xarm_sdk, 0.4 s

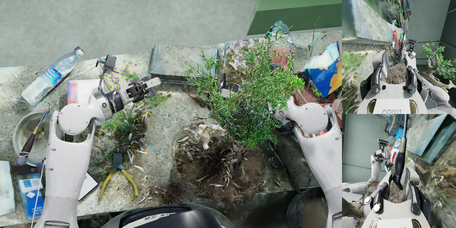R 457 -201 111, 45 88 -17, 32 -33 -89, 32. L 497 -10 142, 38 -91 -18, -12 -24 96, 42. Camera 130 -12 1257, 24 -3 -97, -11 -99 0
right.set_servo_cartesian([456.8, -201.2, 110.5, -100.7, -25.4, -22.8])
right.set_gripper_position(213)
left.set_servo_cartesian([497.2, -10.5, 142.1, 100.4, -11.5, 20.7])
left.set_gripper_position(281)

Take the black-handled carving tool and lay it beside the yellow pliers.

right.set_servo_cartesian([493.9, -120.0, 150.8, -92.2, -11.4, -19.8])
right.set_gripper_position(0)
left.set_servo_cartesian([529.8, -48.2, 149.4, 89.9, -3.7, 25.4])
left.set_gripper_position(286)
